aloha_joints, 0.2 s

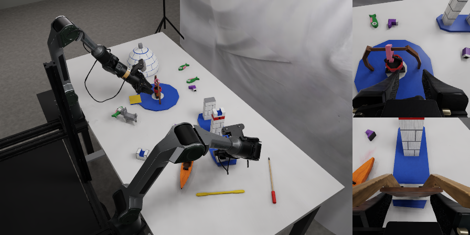R joints -26 126 -86 49 60 -109, 452 -228 77, 20 64 -75, 95 -30 0, 67. L joints 7 97 -31 63 -25 -44, 352 249 85, 65 -32 -69, -37 -93 8, 40. Camera -127 -825 1009, 36 63 -69, 86 -50 0
[0.114, 1.691, -0.535, 1.107, -0.428, -0.776, 0.40, -0.460, 2.203, -1.494, 0.863, 1.043, -1.911, 0.68]

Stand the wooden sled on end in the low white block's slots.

[-0.268, 1.628, -0.612, 0.890, -0.007, -0.680, 0.36, -0.491, 2.218, -1.470, 0.937, 1.066, -2.005, 0.57]
